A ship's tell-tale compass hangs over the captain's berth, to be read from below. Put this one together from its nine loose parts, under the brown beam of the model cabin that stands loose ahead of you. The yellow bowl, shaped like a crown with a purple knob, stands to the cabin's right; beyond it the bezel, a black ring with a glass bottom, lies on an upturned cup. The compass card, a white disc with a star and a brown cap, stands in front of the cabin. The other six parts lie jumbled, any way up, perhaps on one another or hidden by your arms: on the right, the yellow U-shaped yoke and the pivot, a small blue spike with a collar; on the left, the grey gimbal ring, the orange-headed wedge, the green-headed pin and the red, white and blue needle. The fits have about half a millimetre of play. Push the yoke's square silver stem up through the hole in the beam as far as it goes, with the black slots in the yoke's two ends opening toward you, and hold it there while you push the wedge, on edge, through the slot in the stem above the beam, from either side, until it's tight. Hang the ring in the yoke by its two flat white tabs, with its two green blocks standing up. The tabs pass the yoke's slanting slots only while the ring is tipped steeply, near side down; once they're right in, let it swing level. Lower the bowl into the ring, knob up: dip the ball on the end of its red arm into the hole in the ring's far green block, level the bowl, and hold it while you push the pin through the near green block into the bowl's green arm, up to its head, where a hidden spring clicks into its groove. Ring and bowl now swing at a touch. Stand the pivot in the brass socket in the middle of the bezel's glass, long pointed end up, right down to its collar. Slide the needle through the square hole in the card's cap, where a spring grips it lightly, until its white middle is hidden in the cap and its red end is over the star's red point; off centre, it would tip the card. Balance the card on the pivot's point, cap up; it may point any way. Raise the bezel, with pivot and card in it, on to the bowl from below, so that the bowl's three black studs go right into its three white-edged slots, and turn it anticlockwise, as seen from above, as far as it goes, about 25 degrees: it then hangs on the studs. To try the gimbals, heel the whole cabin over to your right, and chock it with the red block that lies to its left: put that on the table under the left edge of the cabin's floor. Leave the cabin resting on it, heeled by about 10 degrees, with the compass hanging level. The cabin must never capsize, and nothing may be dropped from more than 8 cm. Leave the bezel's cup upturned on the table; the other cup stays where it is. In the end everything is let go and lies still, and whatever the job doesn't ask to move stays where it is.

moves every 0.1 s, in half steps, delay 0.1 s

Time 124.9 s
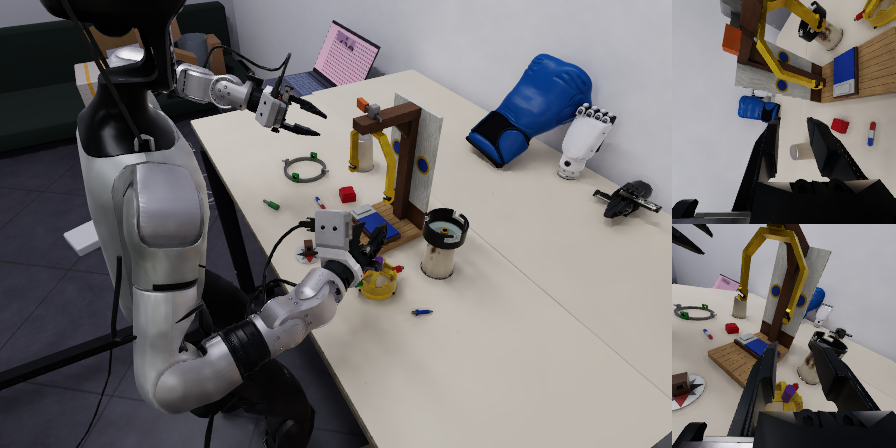C541 R517615382548502588586477454036e456613315 L495597436591540490459584465029e408573449

R505550455504486545500 L475558541477476536500
R505550455504486545500 L475556541480476535500
R505532469502492530500 L476554539480476535500
R505514482502498514500 L476550539479476532500
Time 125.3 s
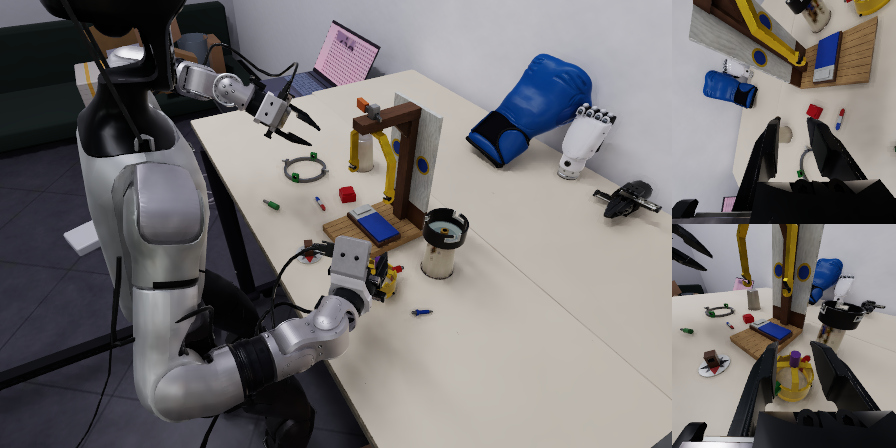C541 R517624376538511592592500462036e458610312 L491606442582557495449569449029e409572449

R505500491 L475552536478476534500
R505498494 L476552539478476534500
R505498494 L476552537478476534500
R505498494 L473554540480474535500
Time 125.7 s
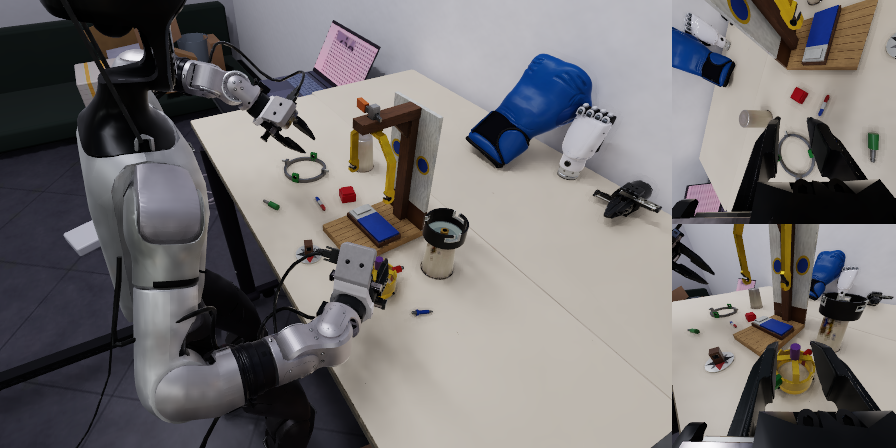C541 R517624375537512592593501462036e458610312 L487615447570571496445551433029e411574450

R505498496 L473552540480476535500
R504500497 L473550540480476535500
L473550540480476535500
L471550539481476533500
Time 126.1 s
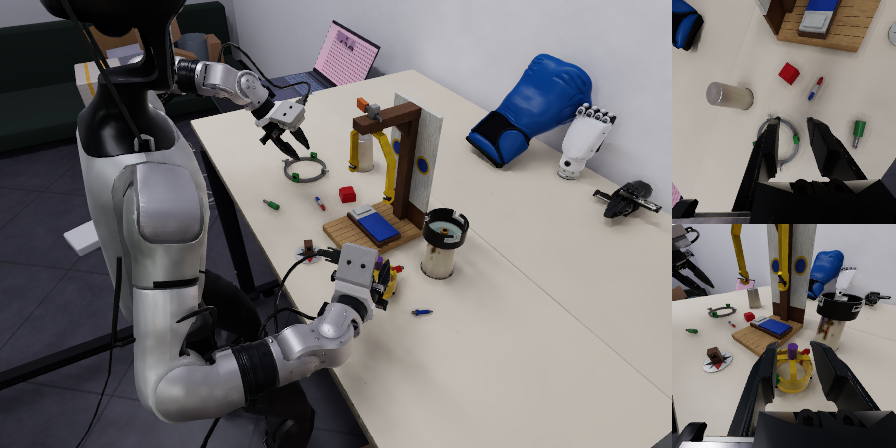C541 R518624375538512592592501462036e458610312 L484622452557582494446533422029e414577451

L472548537482476531500
L476540537486480527500
L480532535491484522500
L485520526497490514500
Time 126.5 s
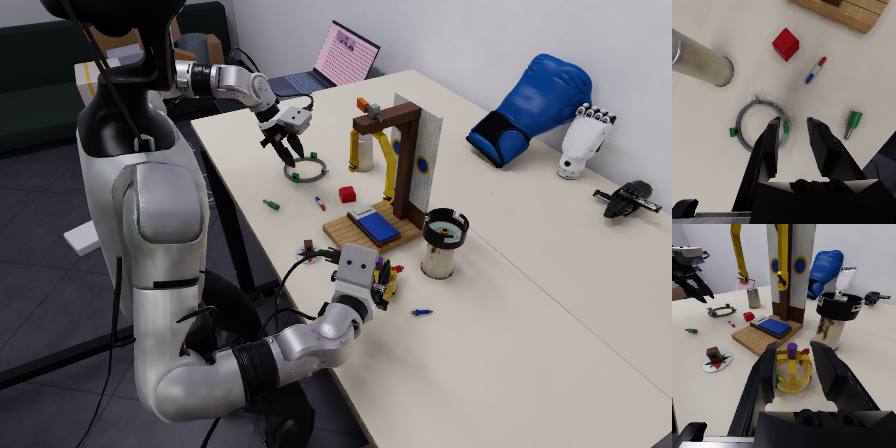C541 R518624375538512592592501462036e458610312 L480630457542590489453512412029e419580451

L489516521498490513500
L491512518496492512500
L492512521496492512500
L489512521499492511500
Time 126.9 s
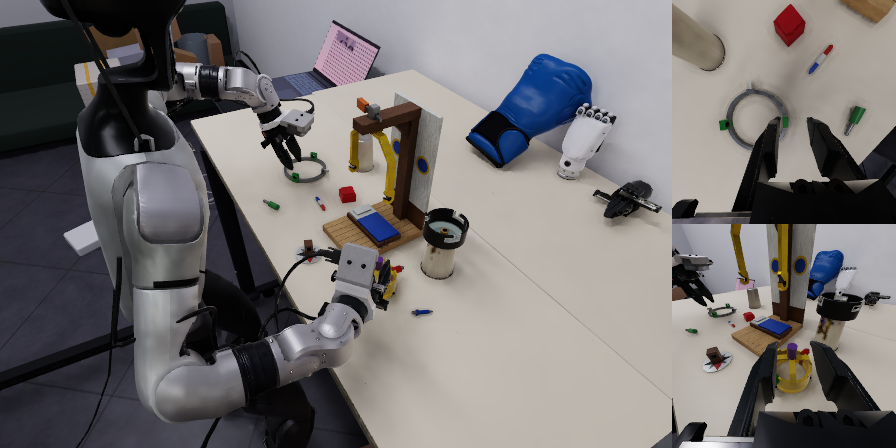C541 R518624375538512592592501462036e458610312 L478633459537592487457505410029e421581451

L492512521499492511500
L492512521497492510500
L493510519498494508500
L495504515502496505500
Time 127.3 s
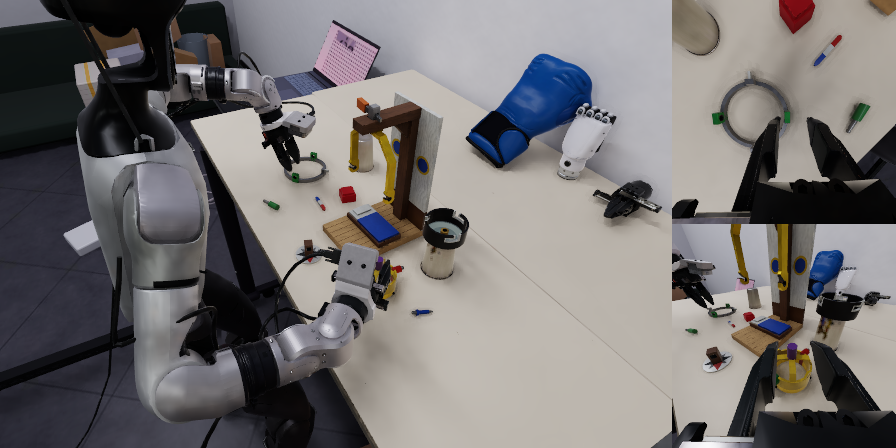C541 R518624375538512592592501462036e458610312 L477636460532594485460499408029e423581451

L499500511
L500498509
L500498509
L500498509
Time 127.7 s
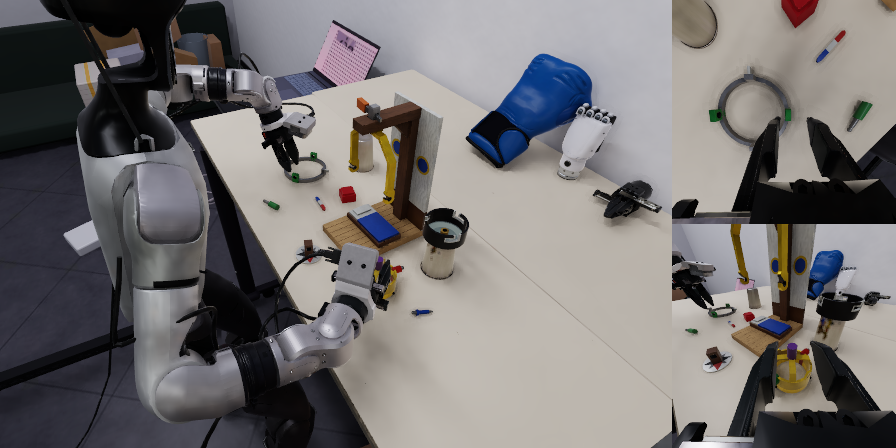C541 R518624375538512592592501462036e458610312 L477636461531594485461499408029e424581451

L499498506
L500498504
hold
hold
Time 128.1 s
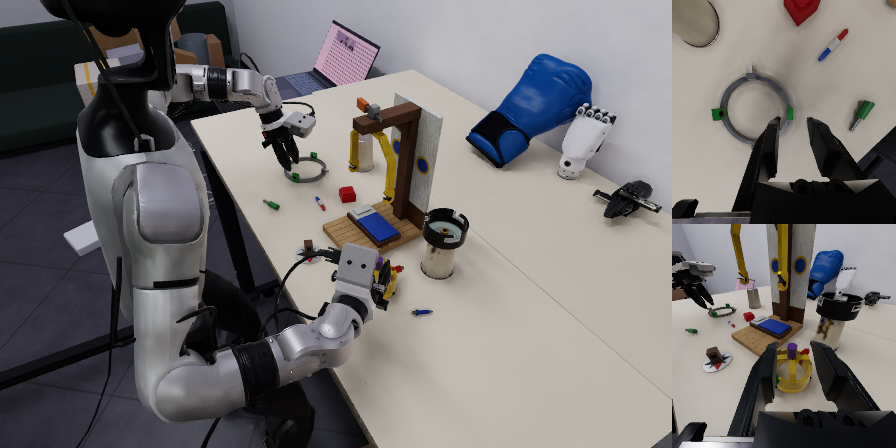C541 R518624375538512592592501462036e458610312 L477636461531594487461500408029e424581451

hold
hold
R503514511 L501518503
R509526522502500501500 L504536502499502497500
R510536530 L505548498
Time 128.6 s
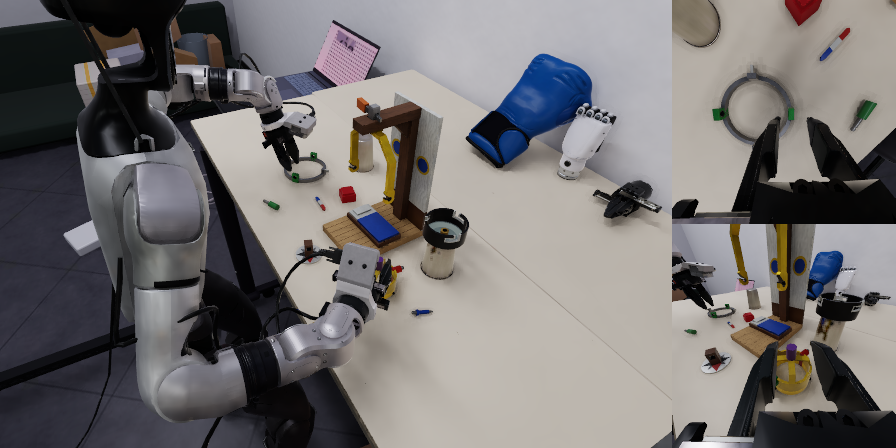C541 R519624376538511592592501461036e459611313 L477636462532594487461501408029e424582451

R506540528 L500552496
R502532521 L497542496
R501524516 L495534497
R500514509 L491524495
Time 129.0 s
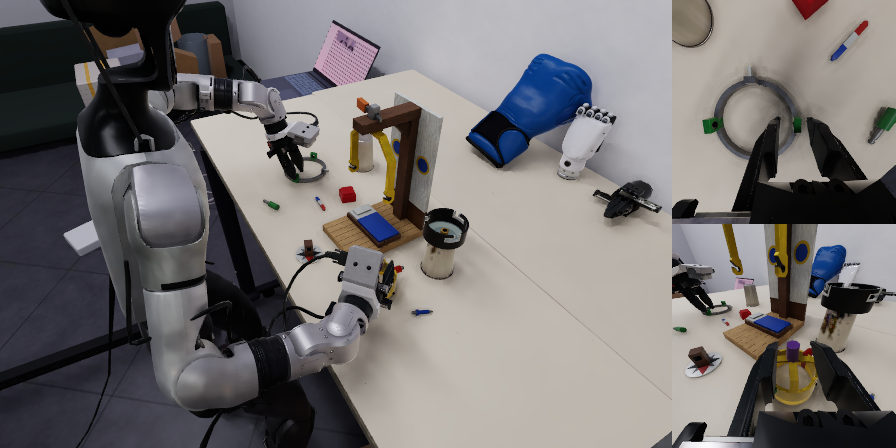C541 R520629380538511592592502462036e461613317 L479642462533593487460502408029e426585450

R499508506 L492518494
R497504505500500500464 L492514494498500504470
R495502506502498501464 L492514494498500504470
R495500504502498501479 L492512494498500504484
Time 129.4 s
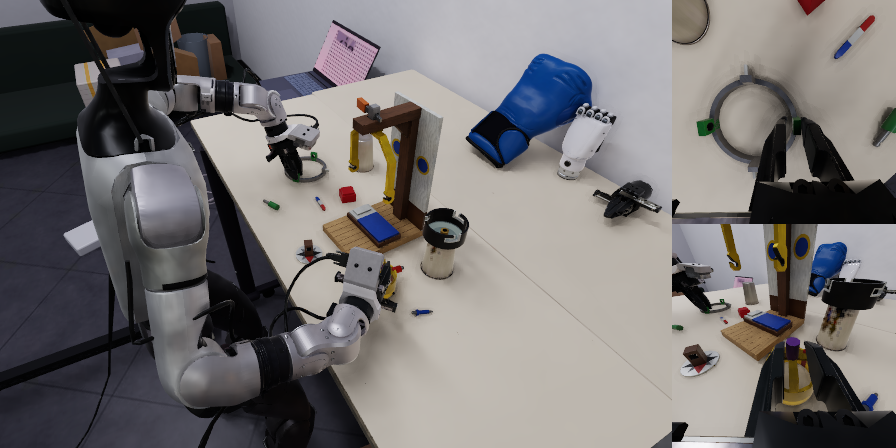C541 R521631380538511592592501461018e462614318 L479644462533593487460502408012e426586450

R497502505502500501487 L492512494498500504492
R498502504500500500487 L492512494498500504492
R498502504500500500487 L492512494498500504492
L492510494
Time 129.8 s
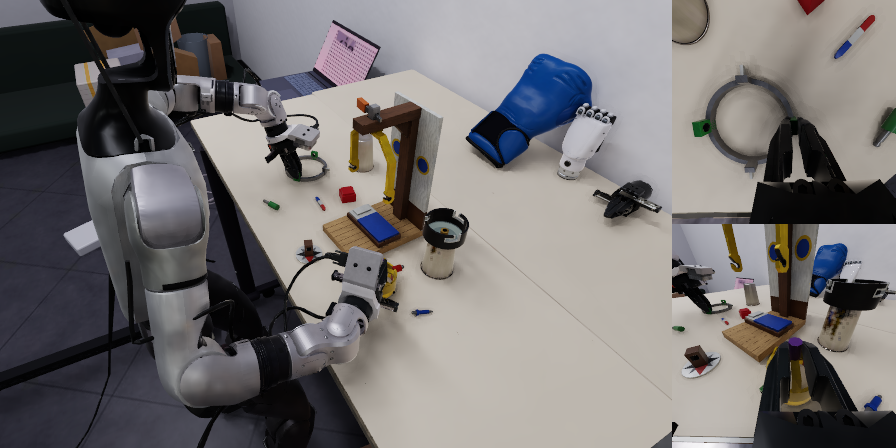C541 R520631381538510592592502462015e461614318 L479644462533593487460502408008e426586450

L491510495
R498488499 L492498494
R498476499 L492486494
R498464499 L491474495
R503454499 L496464500
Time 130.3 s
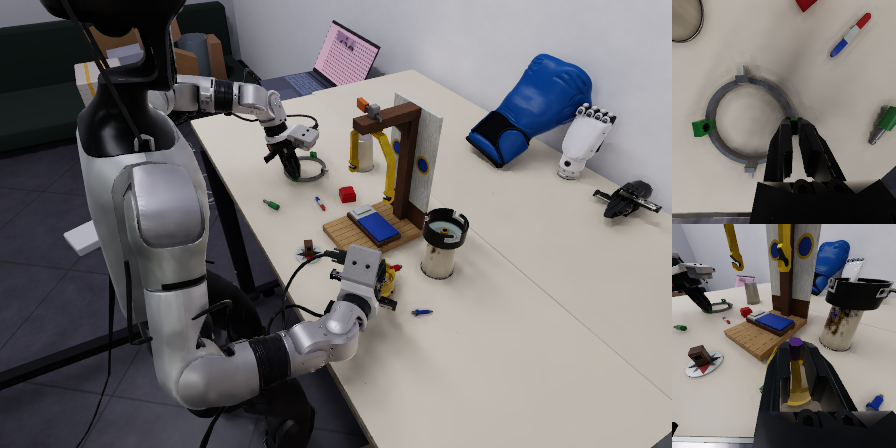C541 R520629381537512592593502462015e461613317 L477643461530594487460500409008e426585450

R503466499 L504470500
R503480499 L514474498498500495492
R504488497 L515480501499500493492
R504490497 L515482501499500493492
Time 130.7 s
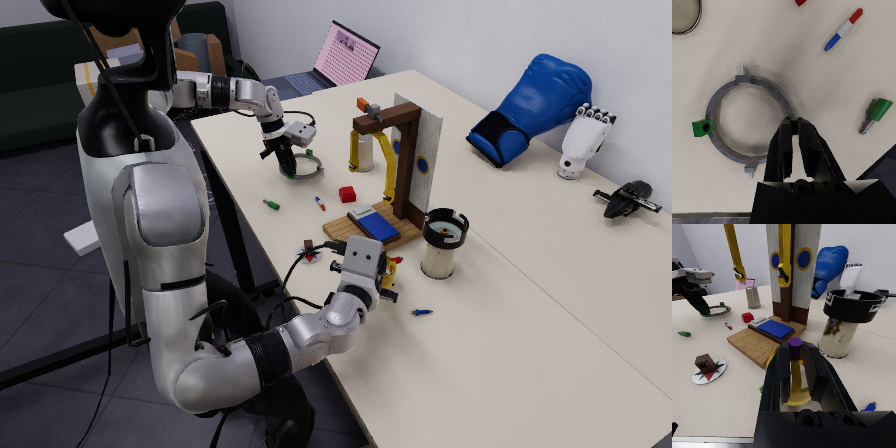C541 R520626381537512592593502462015e461613316 L476641461529595486460499408008e425584451

R502490496 L515482501499500493492
R502490496 L513484502501500494492
R501492498 L511486501
R503494499 L508490502
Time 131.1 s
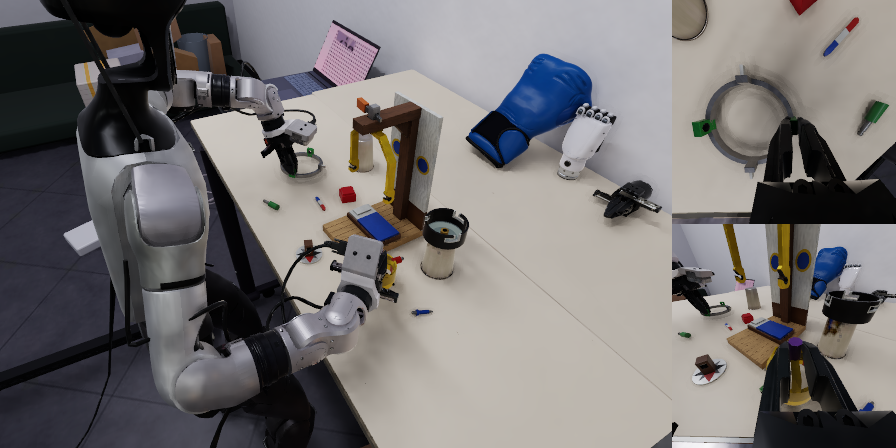C541 R520625381538511592592502462015e461612316 L477640461531594486460499408008e425584451

R501496498 L504494502
hold
hold
hold
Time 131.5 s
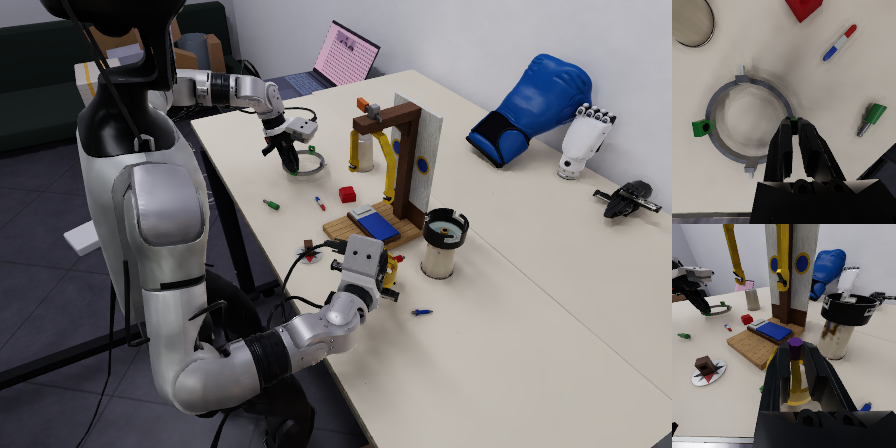C541 R520625381538511592592502462015e461612316 L478639461532594486460500408008e422583451

hold
L471504494504502493492
L443508489507502486492
L430510478508504484492
L449500456510510476492
L457492444515512472492
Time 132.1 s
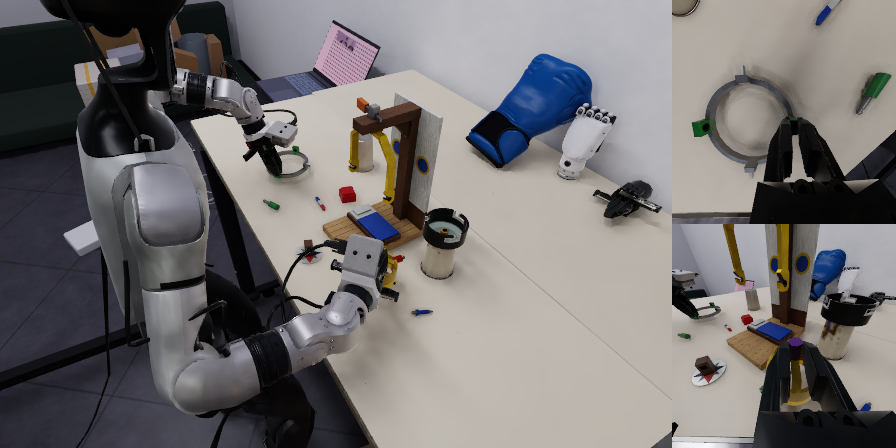C541 R520625381538511592592502462015e461612316 L466641460538592493460510409008e411578449

L469490446512510477492
L492480433515514476492
L500478426521516477492
L493488436514512485492
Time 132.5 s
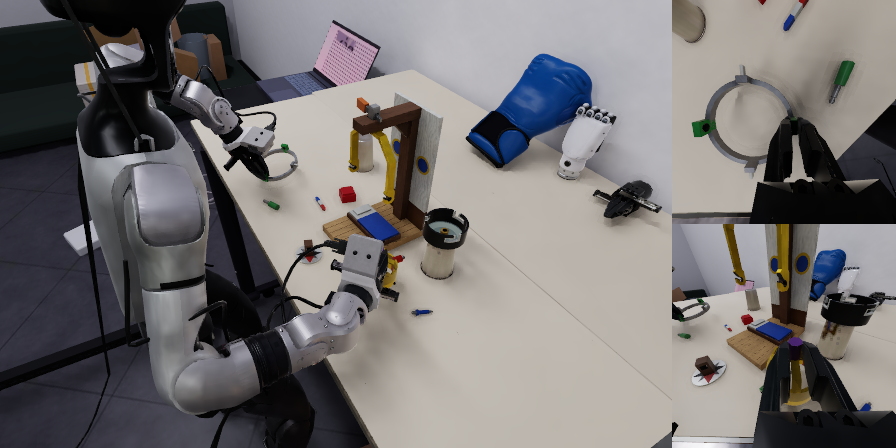C541 R520625381538511592592502462015e461612316 L461637451550587502455528415008e404570447

L507486434514512487492
L514484433517512489492
L509490439517512493492
L515488445521514495492
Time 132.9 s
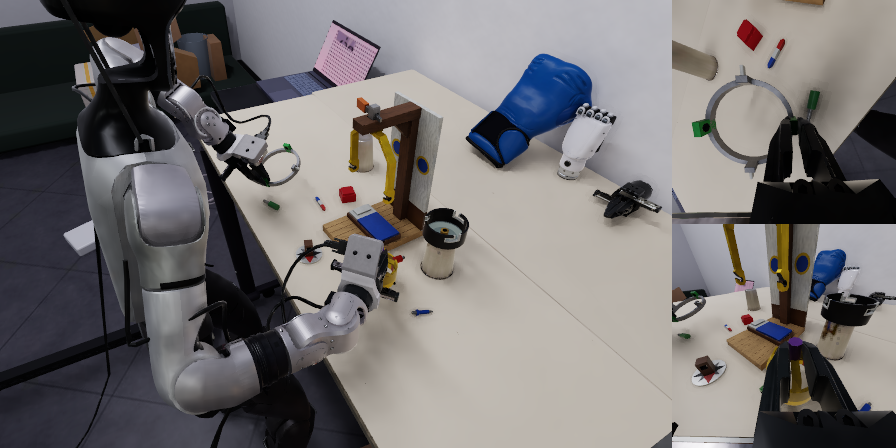C541 R520625381538511592592502462015e461612316 L465633442559581505453539421008e404569447

L519488445522516496492
L522490448520516497492
L482516466508506511492
L465540446501506521492e603450510
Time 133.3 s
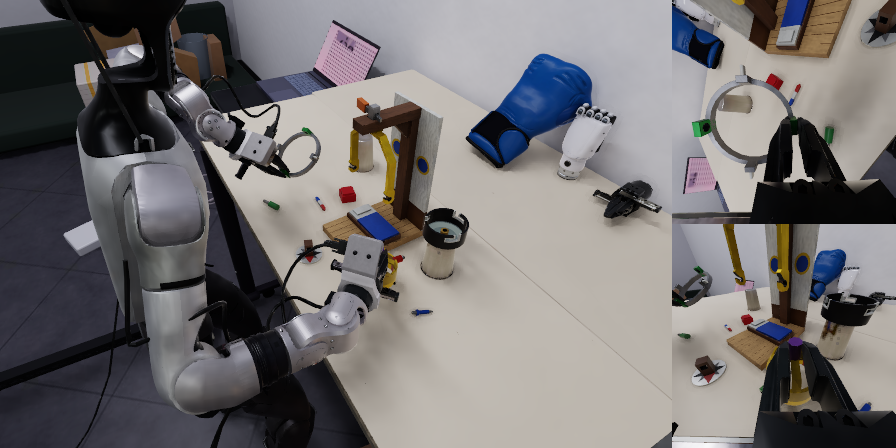C541 R520625381538511592592502462015e461612316 L476624435570570512453559434008e415571450

L489520434509510509492e638452499
L489520438512510511492
L483528455516506517492
L511504461516506504492
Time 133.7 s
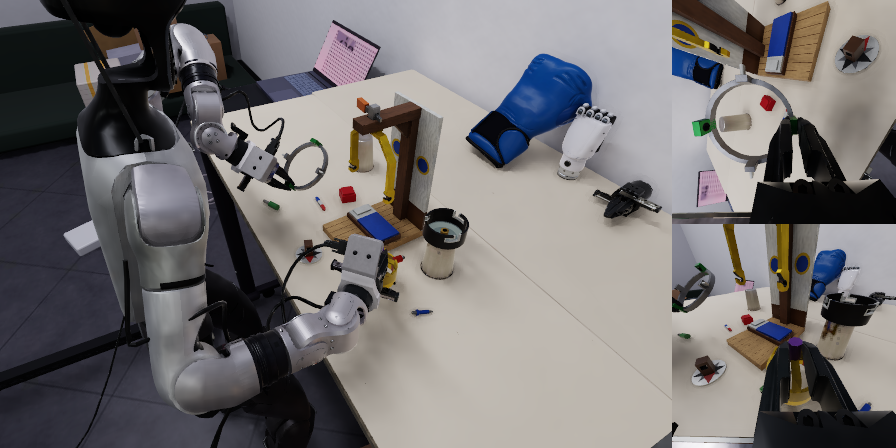C541 R520625381538511592592502462015e461612316 L479624424571569511447563443008e438564449

L535486453518514496492
L546478458519512489492
L550476458519514489492
L550480460517514489492
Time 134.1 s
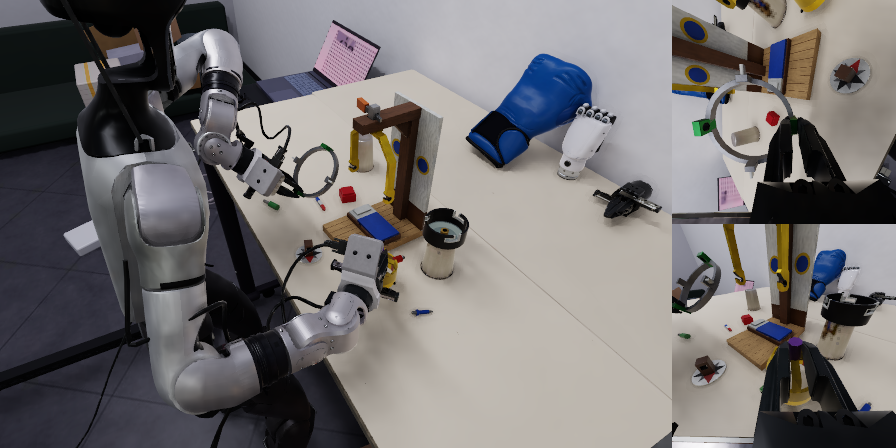C541 R520625381538511592592502462015e461612316 L487620414576564509446571456008e452564442

L553478462517512489492
L553480462514512489492
L545482469513510493492
L540490478510508494492
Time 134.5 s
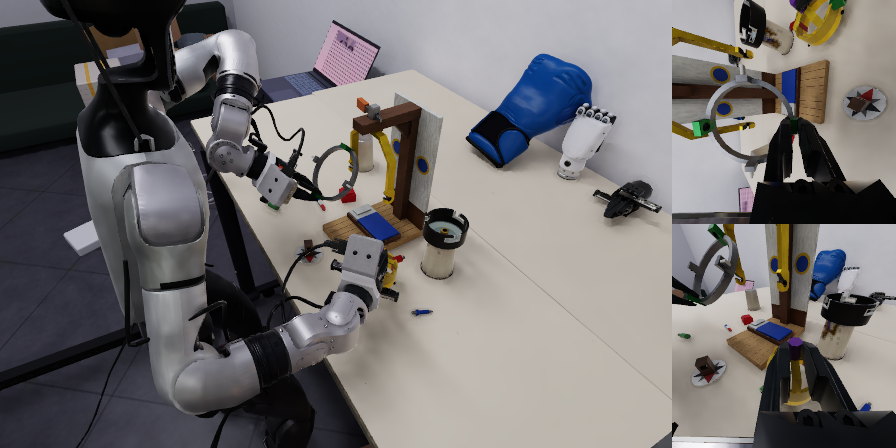C541 R520625381538511592592502462015e461612316 L496615406581557508448579467008e460562434

L537494481507508495492
L535496484507506495492
L530494486505506494492
L523502494505504496492
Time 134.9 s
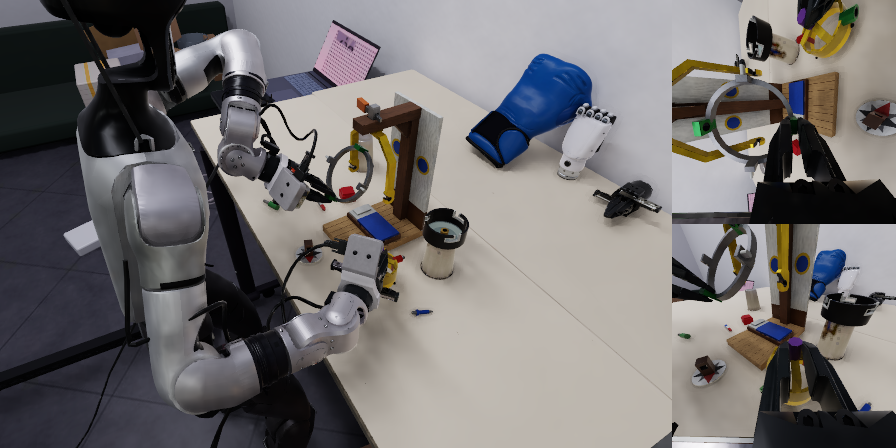C541 R520625381538511592592502462015e461612316 L501615404583556507448580471008e462561431

L520506501
L518510505
L514516507
L512518508
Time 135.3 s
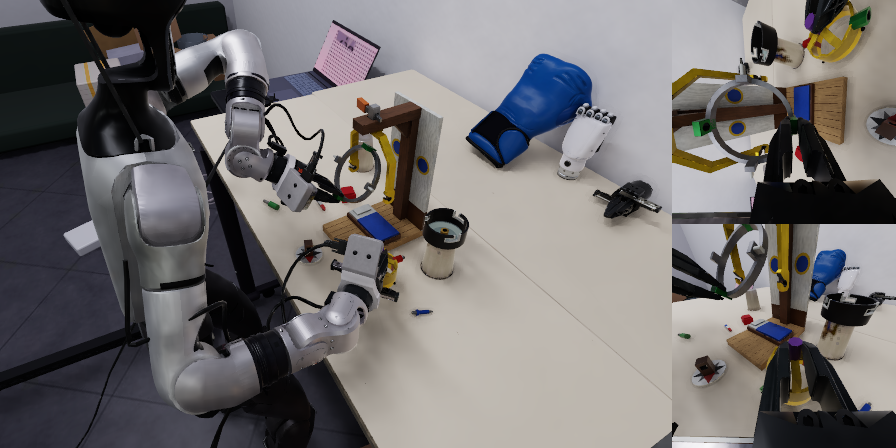C541 R520625381538511592592502462015e461612316 L504614404584554507450582472008e462561431

L509522509
L505520507
L502516505
L498512504
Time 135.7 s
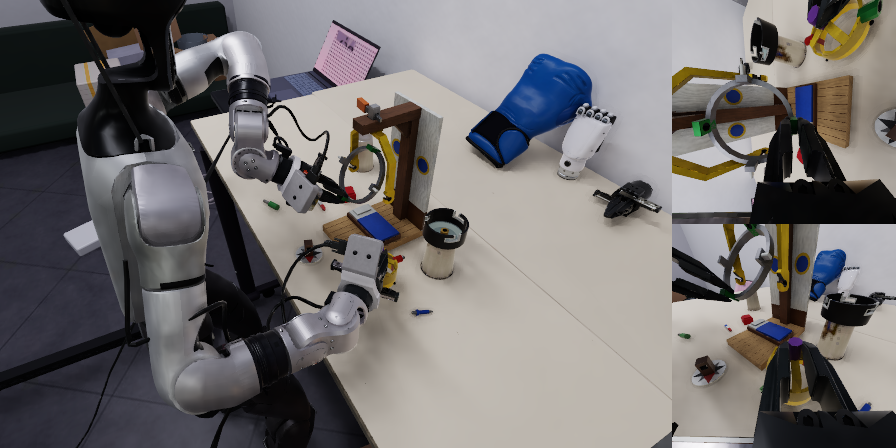C541 R520625381538511592592502462015e461612316 L506615405584554507450582473008e462562431

L496514503
L496514503
L497514501
L500508500
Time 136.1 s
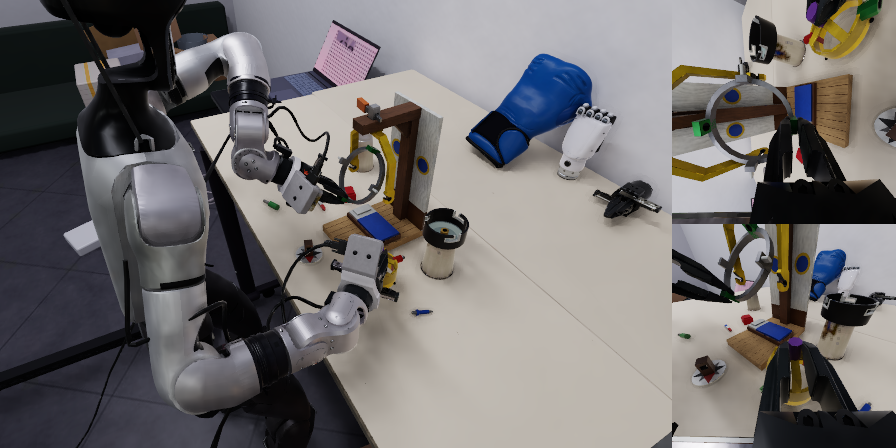C541 R520625381538511592592502462015e461612316 L506616405584554507449582473008e462562431

L500506500
hold
hold
hold
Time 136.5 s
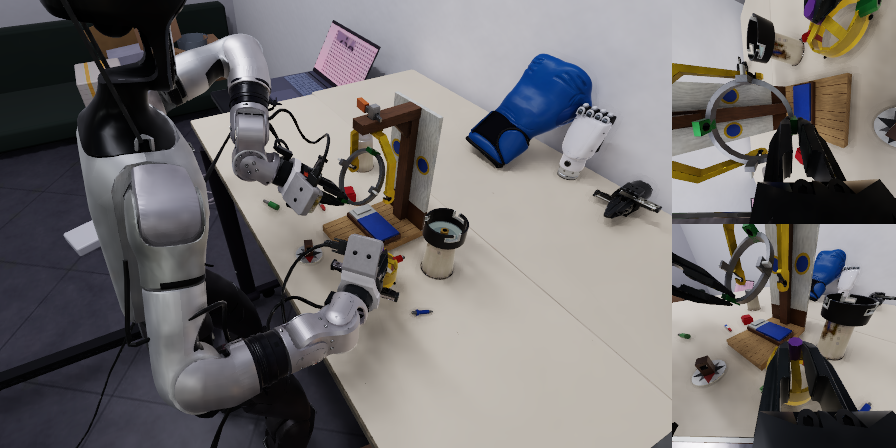C541 R520625381538511592592502462015e461612316 L506617405584554507449582473008e463563431

hold
L504502500
L508506502499502497492
L508504502
L505502503
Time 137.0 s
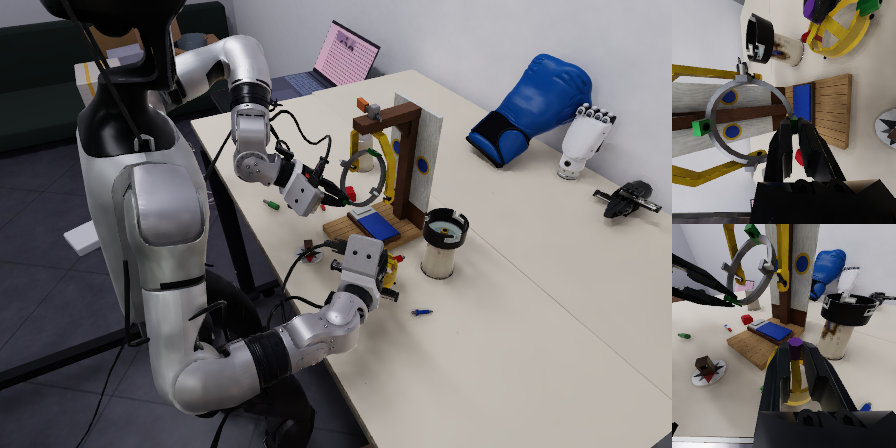C541 R520625381538511592592502462015e461612316 L506618405584554506449582473008e463564431

L507500504
L506502505
L506502505
L504502505
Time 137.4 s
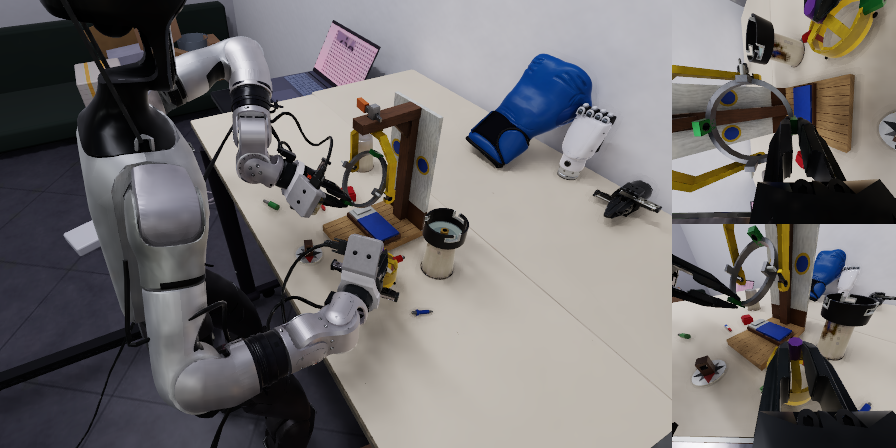C541 R520625381538511592592502462015e461612316 L507618405584554506450582473008e463564431

L508504506
L512506508
L510504507
L510504507
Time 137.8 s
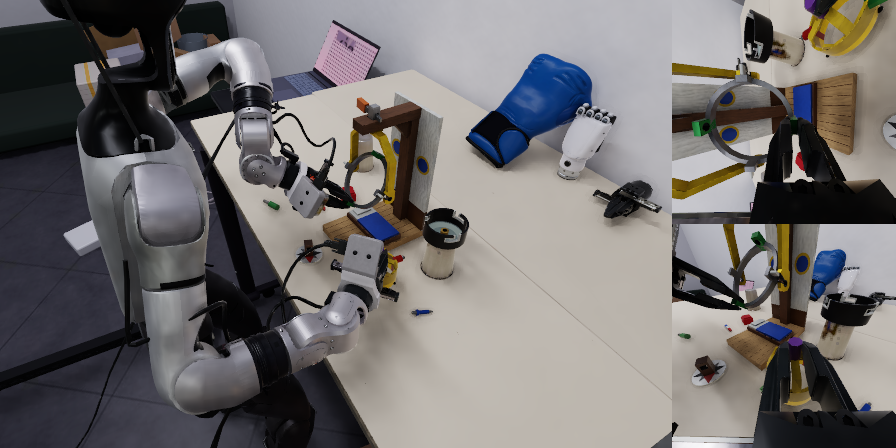C541 R520625381538511592592502462015e461612316 L509619406584554506450582473008e463565431

L510506507
L510506507
L510506507
L512506508
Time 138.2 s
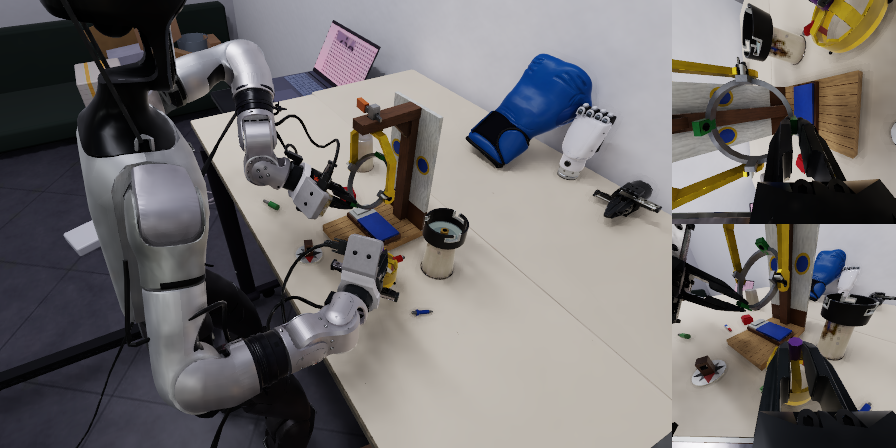C541 R520625381538511592592502462015e461612316 L510621407584554506450582473008e463565431

L509504505
L511504505
L511506505
L509504505
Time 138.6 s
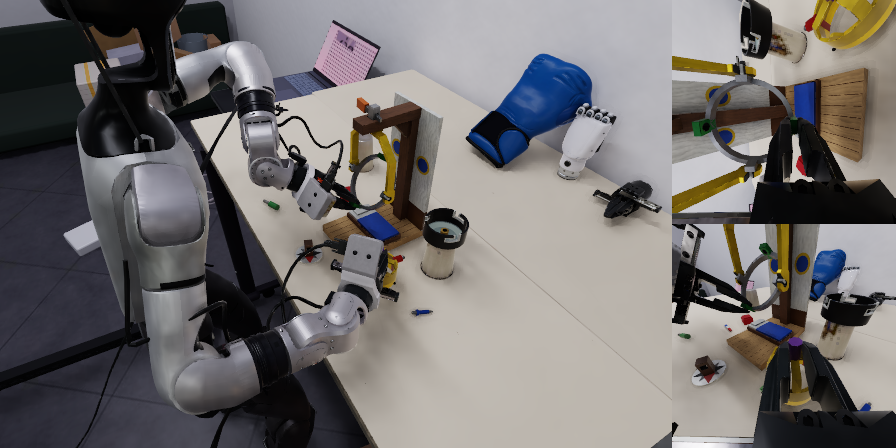C541 R520625381538511592592502462015e461612316 L511622408584554506450582473008e462566432

L505502503
hold
hold
hold
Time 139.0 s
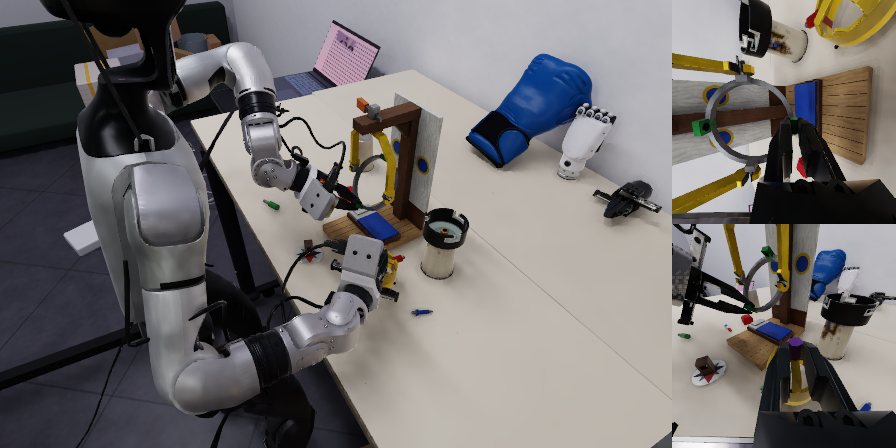C541 R520625381538511592592502462015e461612316 L512622408584554506450582473008e462566432

hold
L495496497494500512492
L489492495485500526492
L486488493480502535492
L485486490479502536492
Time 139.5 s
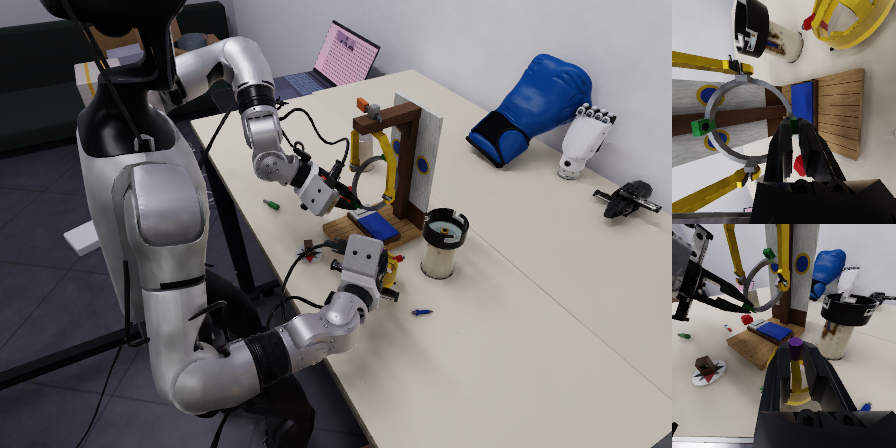C541 R520625381538511592592502462015e461612316 L511622408578563502441574468008e461563433

L487486491478500538492
L487484491478500538492
L488484492478500538492
L488482492478500538492
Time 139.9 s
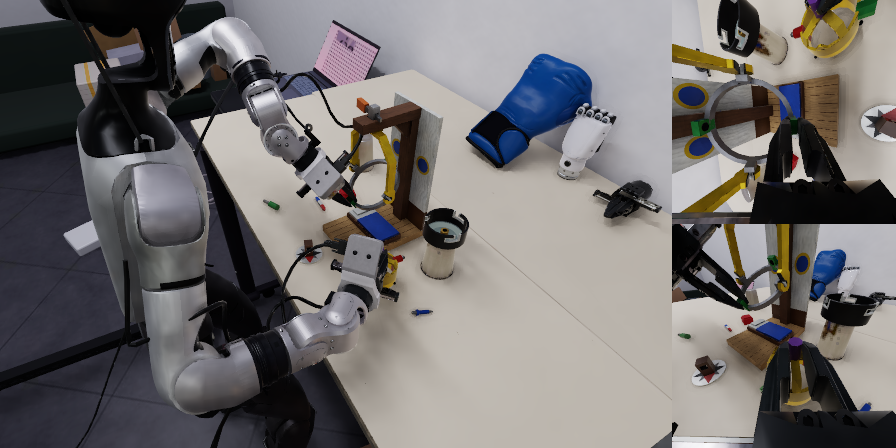C541 R520625381538511592592502462015e461612316 L509620407564577494428558462008e458557434

L494486495485498524516
L496492498494498512516
L500492500498498504512
L503490499
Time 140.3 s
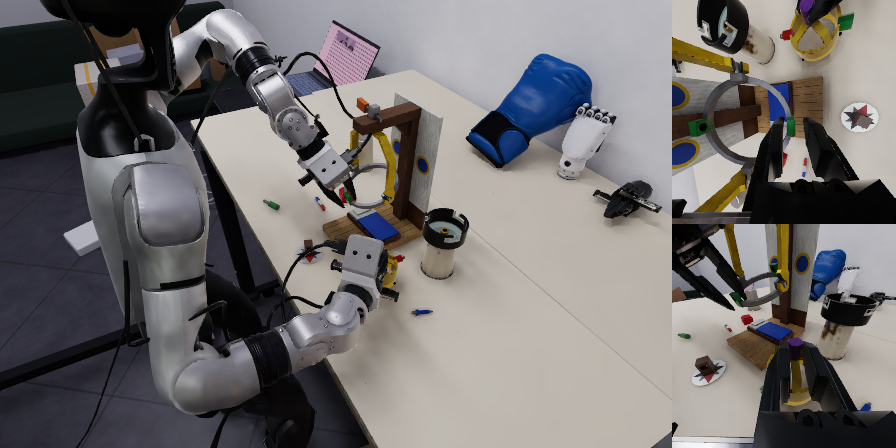C541 R520625381538511592592502462015e461612316 L508620407552585488420543458022e457554434

L504490497
L504490497
L505490498
L493476501
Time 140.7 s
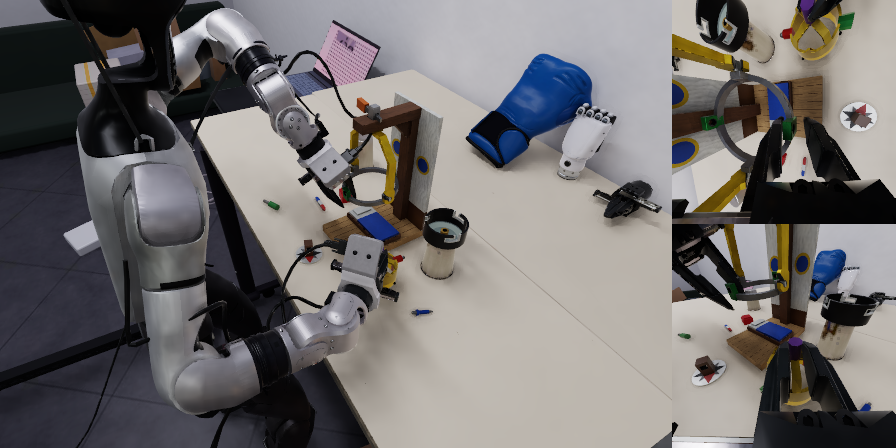C541 R520625381538511592592502462015e461612316 L508619407552585489421543457022e457554434

L480462503
L469454504
L465458502e466480518
L462486512500498509510e475494519
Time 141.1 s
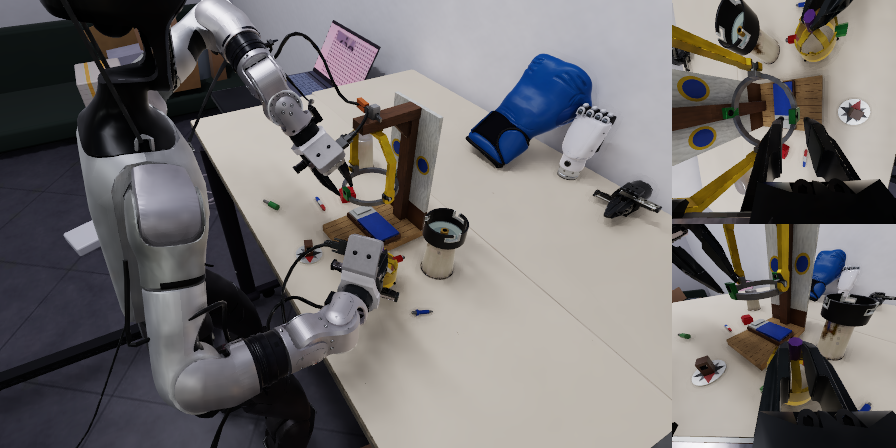C541 R520625381538511592592502462015e461612316 L505612408553584489422544457022e453550436

L460512520500494513510
L453534530501490521505
L448542536500486527500
L437554544502482532500
